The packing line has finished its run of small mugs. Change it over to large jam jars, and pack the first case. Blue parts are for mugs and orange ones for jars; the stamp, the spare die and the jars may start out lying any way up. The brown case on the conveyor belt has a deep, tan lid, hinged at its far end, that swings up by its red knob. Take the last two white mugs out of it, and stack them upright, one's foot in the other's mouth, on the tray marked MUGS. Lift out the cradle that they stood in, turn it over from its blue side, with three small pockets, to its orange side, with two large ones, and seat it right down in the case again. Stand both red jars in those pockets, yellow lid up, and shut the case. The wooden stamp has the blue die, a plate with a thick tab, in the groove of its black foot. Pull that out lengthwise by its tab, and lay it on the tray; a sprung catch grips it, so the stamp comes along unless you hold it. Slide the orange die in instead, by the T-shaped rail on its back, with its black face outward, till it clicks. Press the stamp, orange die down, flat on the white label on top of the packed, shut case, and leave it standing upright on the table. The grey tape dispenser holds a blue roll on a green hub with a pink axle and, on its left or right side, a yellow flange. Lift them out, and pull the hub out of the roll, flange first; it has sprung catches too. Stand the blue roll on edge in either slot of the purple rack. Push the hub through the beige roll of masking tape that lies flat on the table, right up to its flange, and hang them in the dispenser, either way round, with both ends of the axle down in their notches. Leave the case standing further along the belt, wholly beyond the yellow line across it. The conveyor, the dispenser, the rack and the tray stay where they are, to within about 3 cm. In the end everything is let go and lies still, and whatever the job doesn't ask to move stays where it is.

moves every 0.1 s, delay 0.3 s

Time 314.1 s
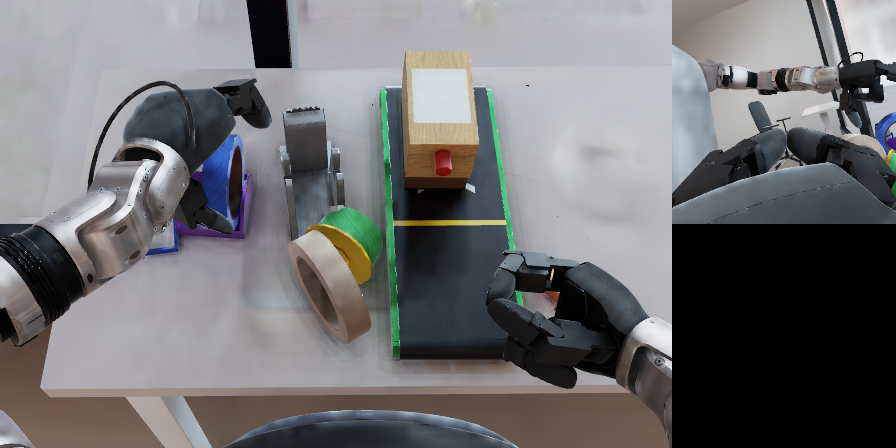C559 R532634315403476489482529594000e567631258 L484640352559581502531475592090e440606294

L521502474488530503500
L515503479489525503500
L511503484491521503500
L507503488493515501500
L505502491495510500500
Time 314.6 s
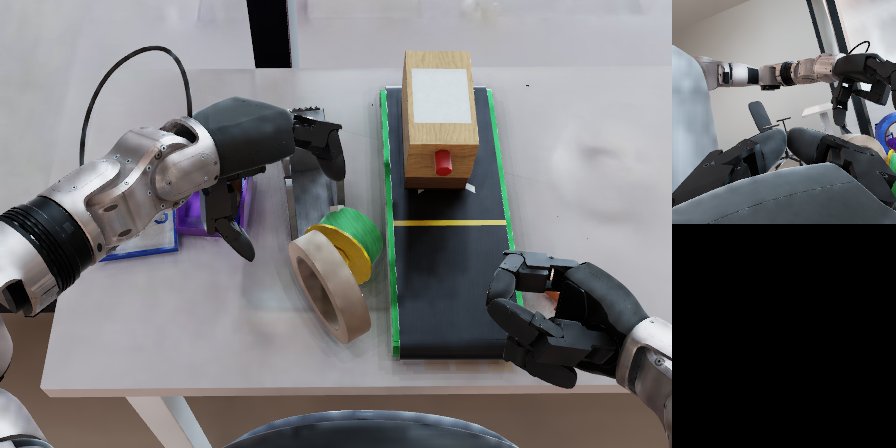C559 R532634315403476489482529594000e567631258 L495638339548578460572492569090e443603297

L504500495497505499500
L503498498
L503497500
L503497500
L503497500
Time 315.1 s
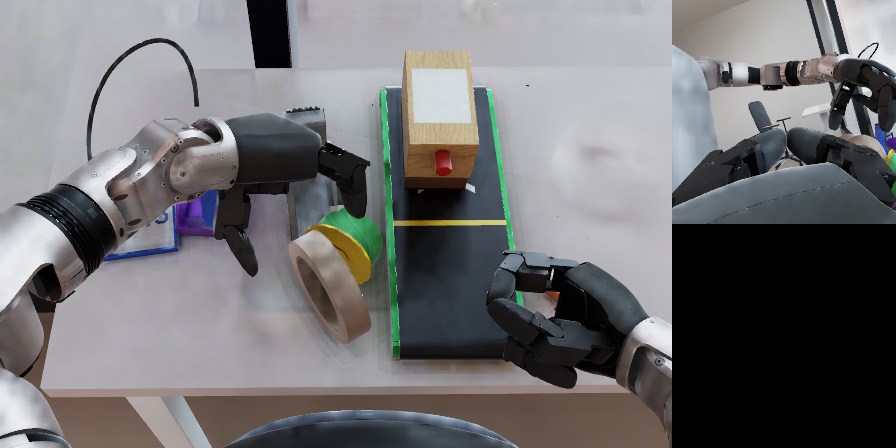C559 R532634315403476489482529594000e567631258 L497640335536576446583500555090e447604300

L502497500
L502497500
L502497501
L503497500
L502497501
L503496500
L502497500
L502497500
L502497501
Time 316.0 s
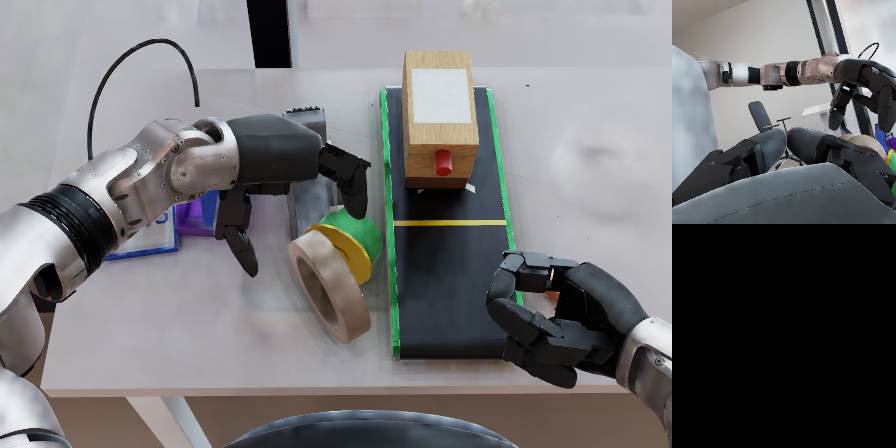C559 R532634315403476489482529594000e567631258 L497641335536576446584500555091e447604300

L502497501
L502497501
L502496500
L503496500
L502497500
L502497500
L506500497500500498464
L510504493499500497464
L510508490499500497472
L509511490499500498486
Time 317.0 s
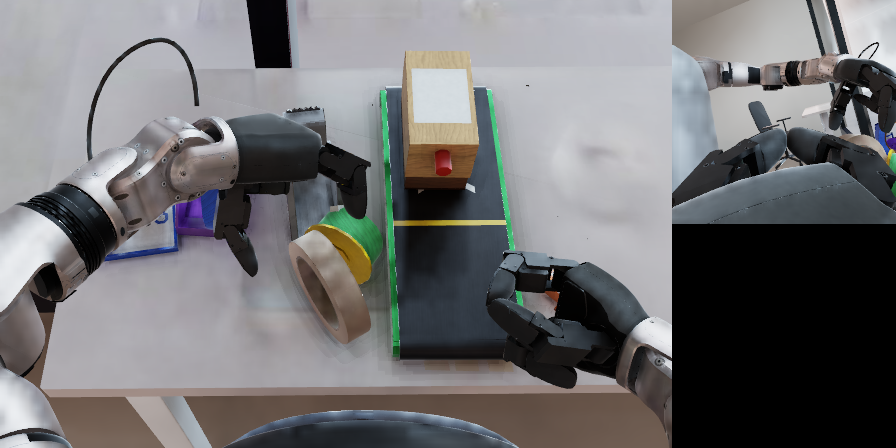C559 R532634315403476489482529594000e567631258 L497640335536576446584500555088e447605300

L507509492499500499494
L505506495
L503503497
L503501498
L502501498
